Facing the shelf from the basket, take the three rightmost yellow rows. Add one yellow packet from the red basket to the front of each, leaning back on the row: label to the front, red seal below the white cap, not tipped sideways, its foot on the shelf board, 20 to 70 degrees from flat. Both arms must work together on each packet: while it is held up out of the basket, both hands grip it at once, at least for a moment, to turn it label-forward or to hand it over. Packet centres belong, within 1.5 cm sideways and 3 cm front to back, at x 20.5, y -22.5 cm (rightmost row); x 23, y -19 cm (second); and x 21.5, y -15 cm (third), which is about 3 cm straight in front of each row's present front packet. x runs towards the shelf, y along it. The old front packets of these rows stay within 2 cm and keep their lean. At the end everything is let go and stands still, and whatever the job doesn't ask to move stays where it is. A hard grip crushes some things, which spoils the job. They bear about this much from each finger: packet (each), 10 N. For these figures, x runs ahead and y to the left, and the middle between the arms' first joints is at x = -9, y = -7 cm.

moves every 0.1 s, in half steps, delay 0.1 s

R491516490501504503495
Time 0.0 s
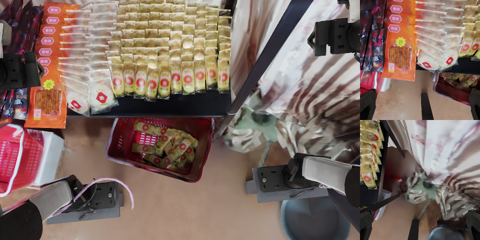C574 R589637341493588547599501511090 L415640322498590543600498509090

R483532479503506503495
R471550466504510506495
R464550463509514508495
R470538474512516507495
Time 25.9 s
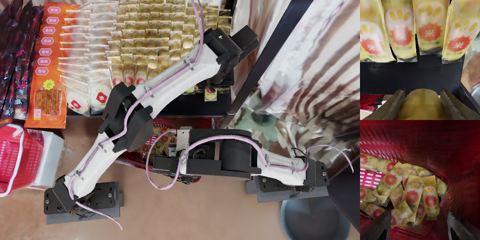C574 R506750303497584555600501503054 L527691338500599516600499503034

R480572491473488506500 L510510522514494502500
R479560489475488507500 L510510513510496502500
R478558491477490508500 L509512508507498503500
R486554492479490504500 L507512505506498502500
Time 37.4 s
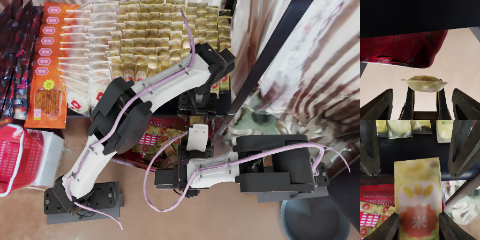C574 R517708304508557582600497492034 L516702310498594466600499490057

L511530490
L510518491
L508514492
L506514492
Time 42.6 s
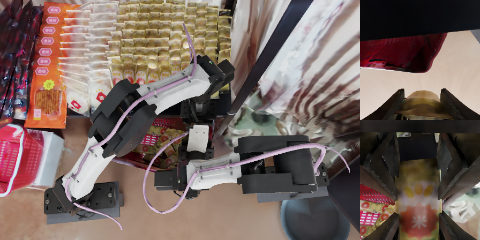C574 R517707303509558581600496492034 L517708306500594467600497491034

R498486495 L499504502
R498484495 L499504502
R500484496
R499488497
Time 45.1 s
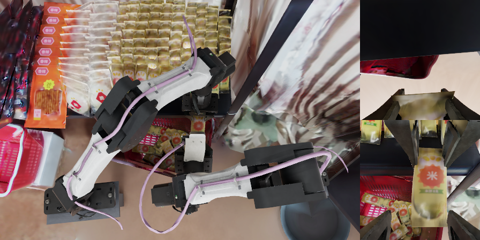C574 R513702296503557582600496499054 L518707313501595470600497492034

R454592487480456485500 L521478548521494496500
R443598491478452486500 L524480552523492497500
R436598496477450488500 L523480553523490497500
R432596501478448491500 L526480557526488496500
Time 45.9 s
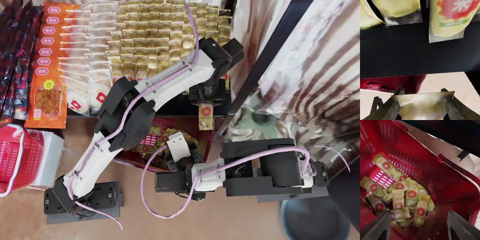C574 R502725297481571568590484541054 L524702324505599487600494496034

R426584501478442495500 L534480558530488491500
R426584501477442497500 L536478559532488492500
R424582500477442497500 L535478556532488492500
R416578499476440500500 L539474560532488492500
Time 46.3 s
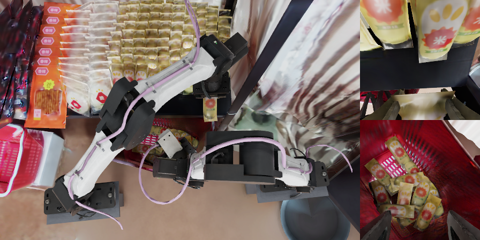C574 R497736300474578557578482560054 L527701330507600497600493500034

R414576498478440501500 L540474559532488492500
R416578497478440501500 L542474555532488492500
R422582495477440499500 L540476548531488494500
R425584492477440499500 L544474545531490494500
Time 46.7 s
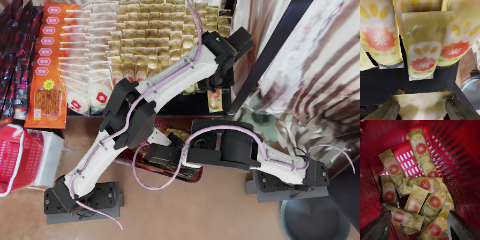C574 R487749303465585540558486580054 L531698338509599510599491505034

R445562487482454501500 L539478536527492494500
R453566482483456499500 L528480525519494495500
R459568478482458497500 L518484519515496496500
R458572482482460497500 L517484516513496495500
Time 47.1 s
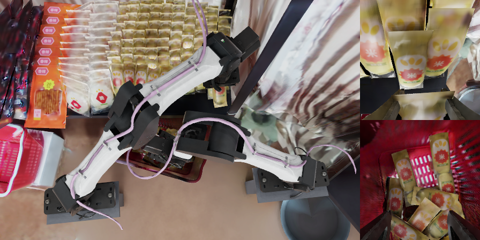C574 R479758304461588527541491591054 L534697341509598518599490506034

R469568482482466497500 L516486513511498494500
R479558482485472496500 L516486513511498494500
R482552481486476498500 L516488509509498495500
R485546480487478499500 L511488505506500496500
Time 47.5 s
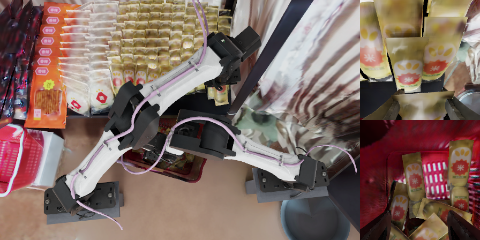C574 R473766304460590517528494596054 L535697343509597521599489507034

R488542482487482499500 L506490502
R491540485489484500500 L503492503
R493538486489486500500 L499492502
R493536486488486502500 L497492501
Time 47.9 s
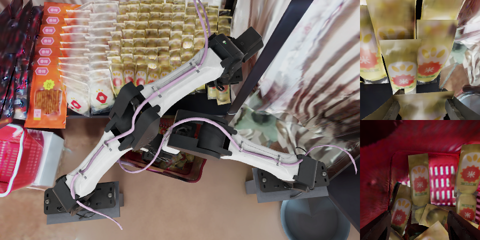C574 R471769303461591513521495598054 L536697343510597523599488507034

R493536486488488502500 L498494499
R495532487488490502500 L498494499
R497528486490492502500 L498494499
R499524487490494502500 L498494499
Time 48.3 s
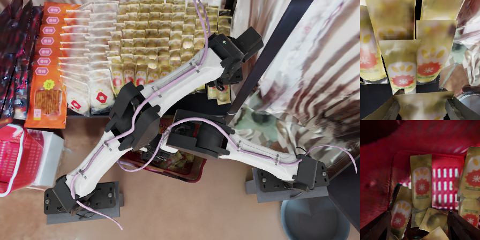C574 R470771303461592510517496598054 L536697343511597523599488507034

R499522487492494503500 L498494499
R499522487492496503500 L498492499
R498522488492496503500 L498492499
R498518490492496503500 L498492499
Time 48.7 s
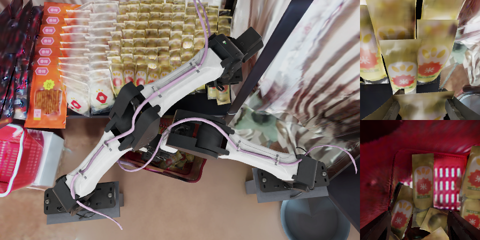C574 R470772303462592509516497599054 L536697343510597523599488507034

R496508494496498505500 L500492500
R490498498498498506500 L500492500
R488494502 L500494500
R493496501 L500498500
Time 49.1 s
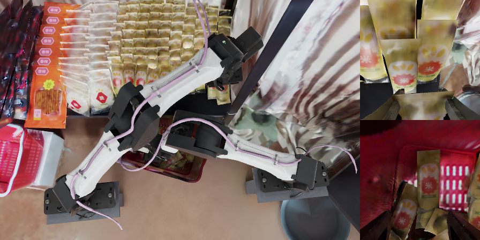C574 R470775301461592505515500599054 L536696343511597523599488507034

R497498503
hold
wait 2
R501528509501500509500 L508512501
R497556516503500519500 L514522504
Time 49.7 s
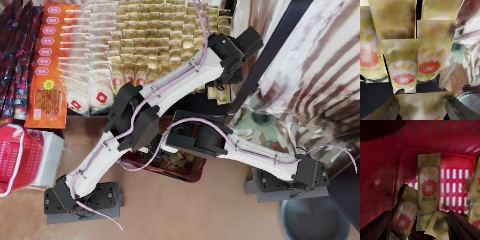C574 R469774302460591505514501599054 L536696343511597523599487507034

R498556514501500518500 L514524504
R501558513501500518500 L517532507502500501500
R486542512501498522500 L516546503
R471530516503498528500 L520552504
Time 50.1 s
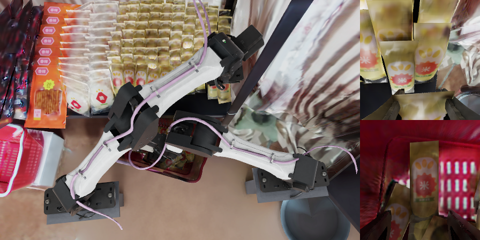C574 R472785304455589506515502599054 L537695344512596524599486507034

R477524512503498523500 L519556506
R480520507502498516500 L515558506
R477514503502498512500 L510554507
R475510502501498507500 L508550508
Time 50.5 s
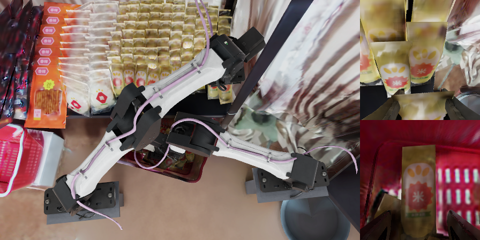C574 R470790306447585506515502599054 L538696344512596524599486506034

R480508500 L508552508
R486512496 L506552507
R494518493 L506552507
R501522492 L504550506
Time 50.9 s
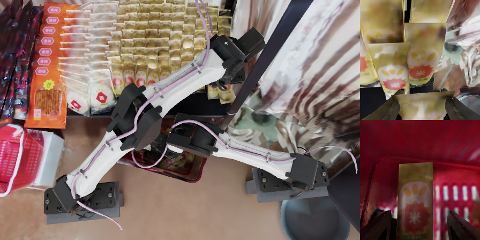C574 R465791307443582507515501599054 L539697344513596525599485506034

R506520492498500495495 L504550506
R508518492498500495495 L502550505499498506500
R508512492497500497495 L502550505499498506500
R508510492497500497495 L502550505499498506500
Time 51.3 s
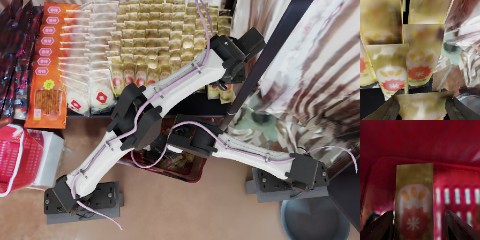C574 R465793307443582507515501599049 L539697344513596525599485506034

R508508492497500497495 L501544503498498506500
R508508492497500497495 L502526501
R508508491497500497495 L506502502
R508508492499500497495
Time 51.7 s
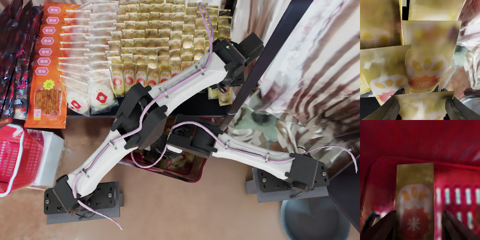C574 R465793307443582507515501599044 L539703345510597524599488506034

R504506495499500497495
R504504495499500497495
R502502496500500500495
R499500497500500500495
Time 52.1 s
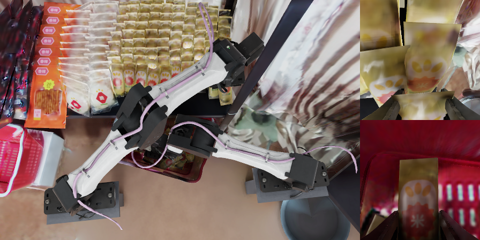C574 R466794307444583507514502599036 L540703345511596525599487507034

R499500497500500500495
R501500498500500500495
R501500498500500500495
R501500498500500500509
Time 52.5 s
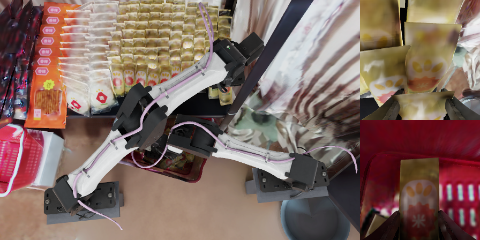C574 R466794307444583507514502599034 L540703345510596525599488507034

hold
hold
hold
R483476504500500504500 L498500499500500500514
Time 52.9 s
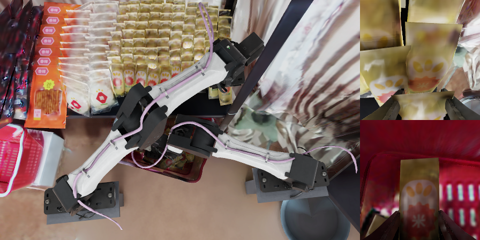C574 R466794307444583507514502599034 L539703345510596525599488507034

R465452511503500508500 L498500499500500500508
R452430516503500512500
R450408515503500512500 L494502498
R448386519505500513500 L494502498
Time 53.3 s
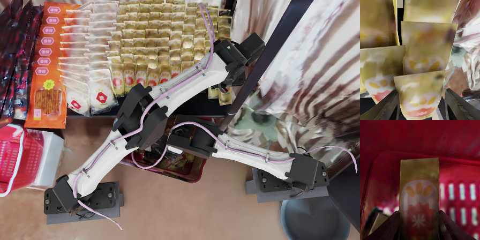C574 R466793306445583506514502599034 L540703345511596525599487507043

R462376518505504513500 L498474499501500498500
R477380514506506511500 L500444500505500493500
R496384509508512512500 L496416494505500493500
R507386509509514515500 L493388491506500492500
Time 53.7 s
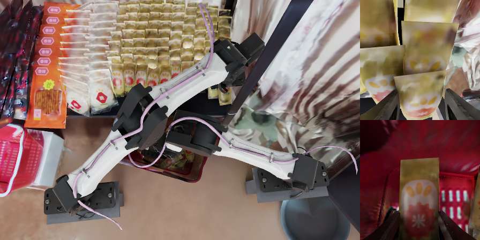C574 R465780306444582507515502599034 L540703344510596525599488507042

R510382513512518518500 L470386485498492488515
R504376517514520523500 L451392481494486484515
R485394524514516523500 L458414482494486484509
R481396524514516523500 L449446482490480483500
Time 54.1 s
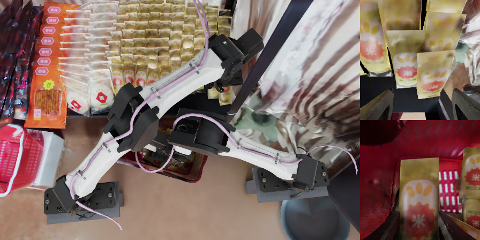C574 R474769303444582511521501598034 L534694341508597522599489510056

R488398523512518523500 L448474480486476483500
R497404518511516520500 L450486474483478484500
R497400518513516521500 L453480478483474479500
R497398518513518521500 L457476479486472477500
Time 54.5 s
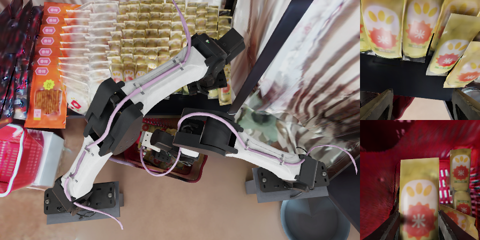C574 R477761303442580517527499596034 L522695336506599513597491522057

R498404519513518521500 L459474478486474477500
R498400519513518521500 L456478477485474478500
R503398519513518521500 L455482474485472478500
R503404519511518520500 L458484475486474481500
